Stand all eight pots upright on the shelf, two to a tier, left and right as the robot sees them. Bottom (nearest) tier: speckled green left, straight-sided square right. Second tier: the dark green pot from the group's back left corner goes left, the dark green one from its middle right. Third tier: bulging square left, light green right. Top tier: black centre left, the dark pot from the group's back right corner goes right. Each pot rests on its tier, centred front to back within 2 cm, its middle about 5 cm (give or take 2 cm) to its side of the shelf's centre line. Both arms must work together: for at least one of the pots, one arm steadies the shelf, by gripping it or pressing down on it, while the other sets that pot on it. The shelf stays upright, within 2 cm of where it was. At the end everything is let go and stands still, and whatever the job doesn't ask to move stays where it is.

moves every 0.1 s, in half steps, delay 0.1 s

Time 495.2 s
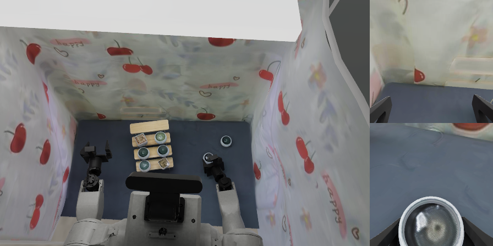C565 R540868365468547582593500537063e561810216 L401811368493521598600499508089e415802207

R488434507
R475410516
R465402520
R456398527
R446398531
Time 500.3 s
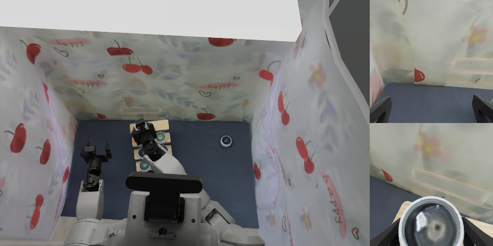C565 R450813390463547580591500541063e541813268 L401811368493521598600499508089e415802207

R487520509
R494514504e513498515
R496506504e517496517
R500502502502498500514
R508504504500500500514
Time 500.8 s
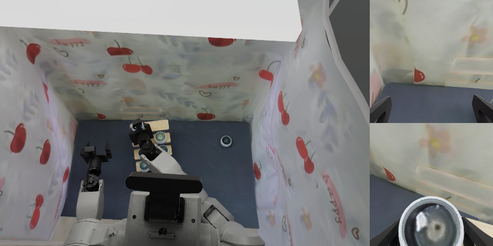C565 R446816391462547580591501543063e540812271 L401811368493521598600499508089e415802207

R508504502500502500513
R506504502
R504504498
R504504498
R502504500
R509498489
R515492477
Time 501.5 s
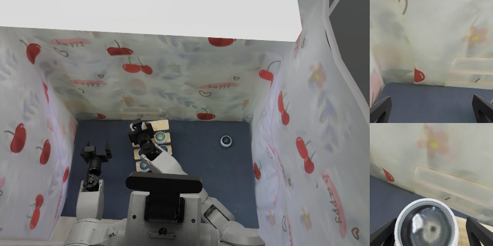C565 R446816391462546580591501542075e542812271 L401811368493521598600499508089e415802207

R534484464
R549480455
R542488469e547504483
R542490473498500498507e549500489
R547482479500500498507
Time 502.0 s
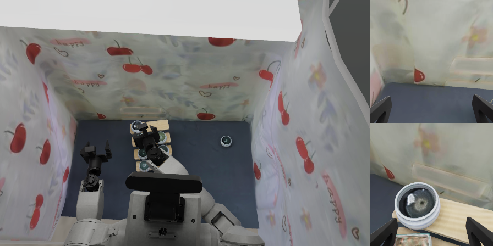C565 R455812384463546580591501541077e549813265 L401811368493521598600499508089e415802207

R545476477
R523490483
R521498487
R523494487e536496504
R525494486e542494505
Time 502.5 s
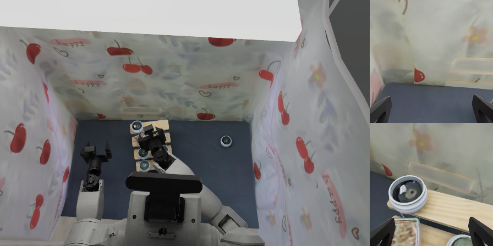C565 R462808380463546580591501542081e556813263 L401811368493521598600499508089e415802207

R528492494
R518490495
R512492493
R510494491e527494508
R511498491e529492510
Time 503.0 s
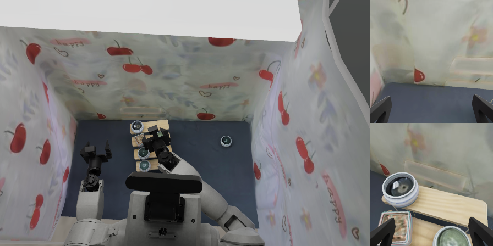C565 R467806378463546581591501541081e562812264 L401811368493521598600499508089e415802207

R518498497
R508494498
R500496498
hold
hold
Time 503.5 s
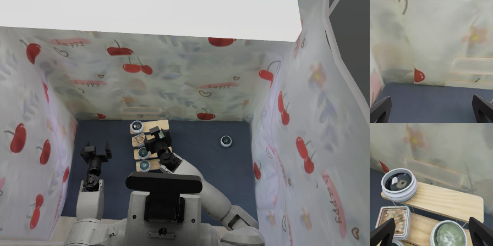C565 R468806377463547580591500542081e566812264 L401811368493521598600499508089e415802207

hold
R502500504e500500500
R517502517500504502500e496502492
R538508534502512506500e489506483
R563516548502518506500e482508471
R575536550498520506500e476510461
R595546552498524508500e471510454
R615556551500528508500e469510448
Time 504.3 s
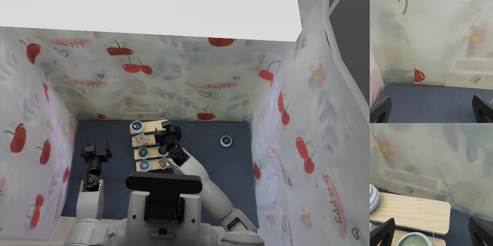C565 R484808388472543586595504530081e563813259 L401811368493521598600499508089e415802207

R633572542498530504500e466510442
R644590525496530502500e466508438
R653600509496528502500e466506436
R658608491494528500500e468504434
R659614472492528496500e468502436
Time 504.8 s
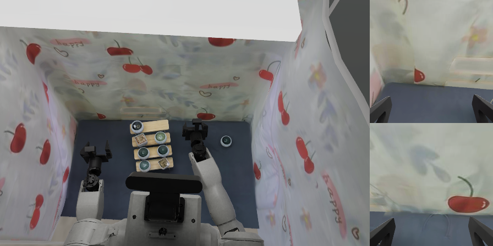C565 R523825399494542591600507503081e556815246 L401811368493521598600499508089e415802207

R648612457492524496500e470500440
R633608444490520497500e473498444
R617598439490516495500e477496449
R593582442492514494500e480496459
R565560452494510496500e484496469
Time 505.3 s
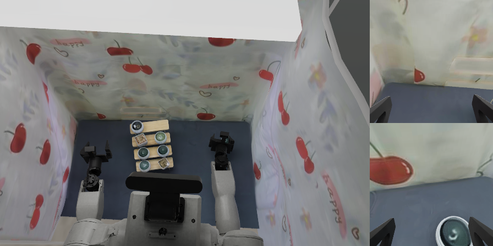C565 R560849389515547587598501483081e550815234 L401811368493521598600499508089e415802207

R534538470496504500500e489498481
R507516488e494498492
R494504496
R494500500
R496502500
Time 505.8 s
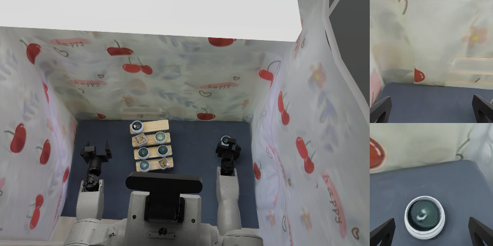C565 R568855383518549585598500479081e549814230 L401811368493521598600499508089e415802207

R496500500
R496500500
R496500500
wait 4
R497516512
R493534524
R494544532
R496540534
R504534530
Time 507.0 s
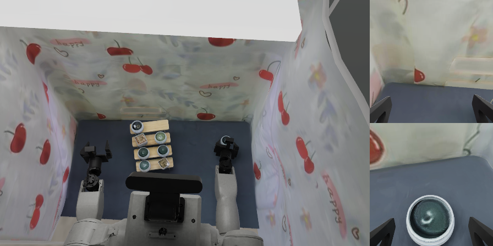C565 R567862387518549585598501479081e548815234 L401811368493521598600499508089e415802207

R505530524
R503520516
R501512512
R500504508500500500460
R500502504500500500460
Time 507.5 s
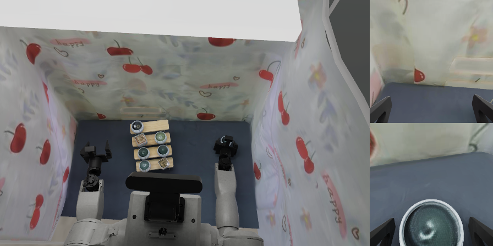C565 R567868391518549585598501479074e548815240 L401811368493521598600499508089e415802207

R502500502500500500460
R502500500500500500460
R500500500500500500460
R500500500500500500460
R500490500
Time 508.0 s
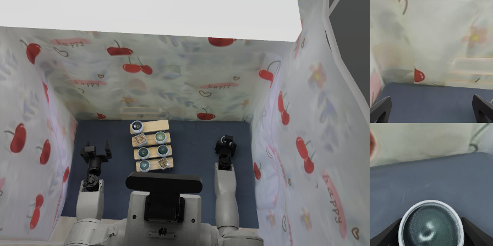C565 R567868392518549585598500479064e548815240 L401811368493521598600499508089e415802207

R500480500
R498460502
R496434506
R494426508
R491432511
R485438513
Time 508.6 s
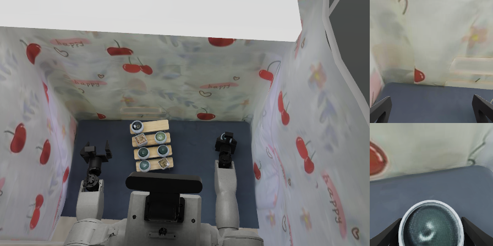C565 R566857393518550585598500480064e548815239 L401811368493521598600499508089e415802207

R479442515
R485460515
R494478508
R504494502
R504496500
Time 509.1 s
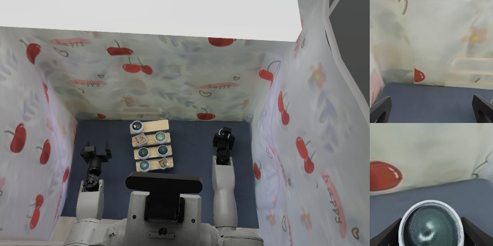C565 R562848395517549585598501480064e546815241 L401811368493521598600499508089e415802207

R504496500
R504498498
R502498500
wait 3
R490494505e500500502
R465478516502496502490e503500512
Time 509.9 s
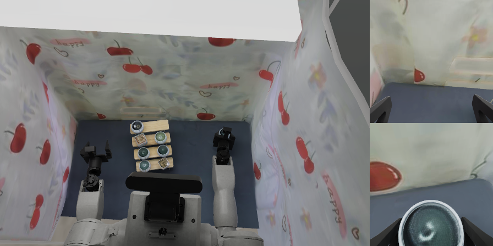C565 R562848395518549585598500479064e546815241 L401811368493521598600499508089e415802207

R426454533504488504490e509500523
R385428549506482506490e514500539
R363410554508480506490e519500553
R353400547506476506490e526498559
R344400531504472504490e528496560
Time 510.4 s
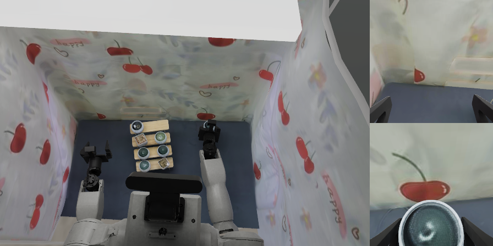C565 R536835403505548588600505491064e548815248 L401811368493521598600499508089e415802207

R339406516504470500490e530494562
R342416497504470498490e532492560
R353428481502470496490e532490558
R374440471500472494490e531490554
R396454466500476492490e529488548
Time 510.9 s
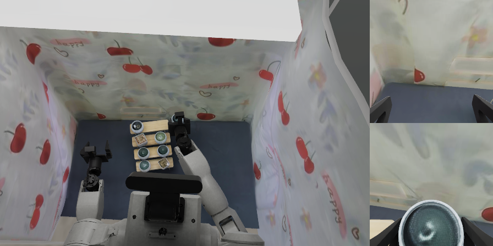C565 R493815401482547586598505518064e554814261 L401811368493521598600499508089e415802207

R418466467500480492490e524490541
R442480471500484494490e520492531
R471490484500492496490e515494519
R494496496e509496510
R506498504
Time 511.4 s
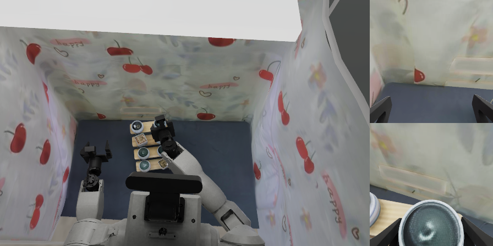C565 R475810392471549582595501532064e558812268 L401811368493521598600499508089e415802207

R504500504
R504500502
R504500502
R504500502
hold
hold
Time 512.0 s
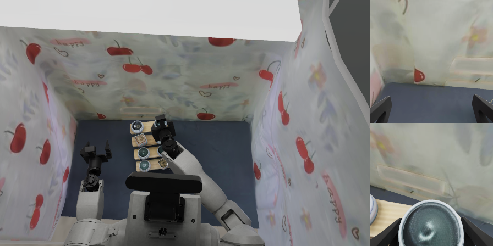C565 R475810393472549583595500532064e558812269 L401811368493521598600499508089e415802207

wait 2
R487518509
R473536518
R477538515
R480530505
R486514499e509496511
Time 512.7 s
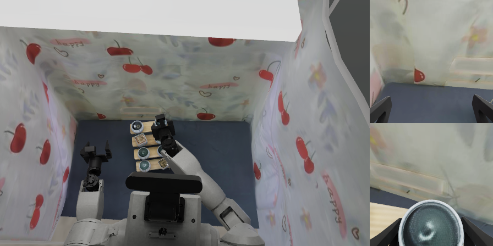C565 R474816396473550583595500531064e557812271 L401811368493521598600499508089e415802207

R492510500e513494513
R496504502500498500514
R502506502500500500514
R502504502500500500512
R500504500
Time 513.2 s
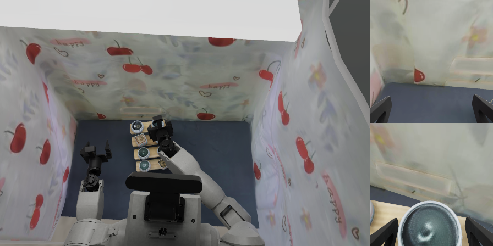C565 R471816396472549583595501532074e558811272 L401811368493521598600499508089e415802207

R500506498
R500506498
R500506498
R501496488
R507486478
R513470457
R519460443
R519456443498500500515e531500474
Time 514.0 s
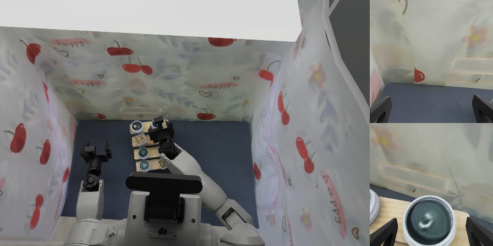C565 R473812391472548583595500532075e560811270 L401811368493521598600499508089e415802207

R517462449498500500515e531498480
R515476475500500498509
R503492490
R500504496
R500506498
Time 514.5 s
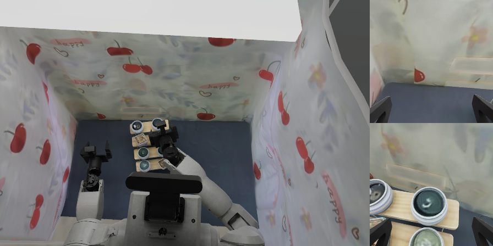C565 R476804383471548583595501532089e565811266 L401811368493521598600499508089e415802207

R498506498
R500504498
hold
hold
hold
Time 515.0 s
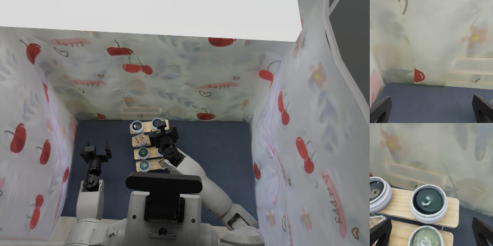C565 R477805383472549582595500532089e565812265 L401811368493521598600499508089e415802207

hold
R504498502e502500496
R518492507504502504500e499502484
R539486512506504506500e496506468
R563482516508506506500e493508454
R571480512508504506500e493508446
R576486505508506504500e490508440
R580494501506506502500e490506440
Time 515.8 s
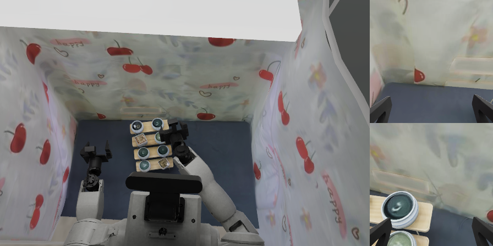C565 R491802387473543586596501529089e564813257 L401811368493521598600499508089e415802207

R572498496504506500500e491504446
R560498494504504500500e493502456
R534498494e494502472
R510500495e495500486
R498496498
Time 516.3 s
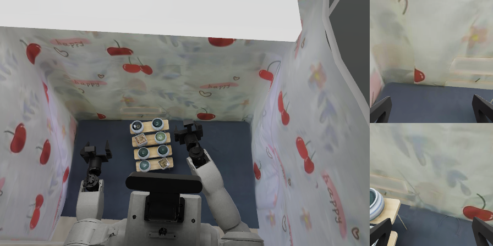C565 R507801387477541588597500525089e563814247 L401811368493521598600499508089e415802207

R496494500
R498494500
R498494502
R498494502
R498496500
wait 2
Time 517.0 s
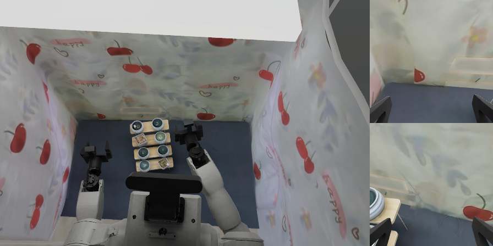C565 R506801387477540588597500525089e563814246 L401811368493521598600499508089e415802207

hold
hold
hold
hold
hold
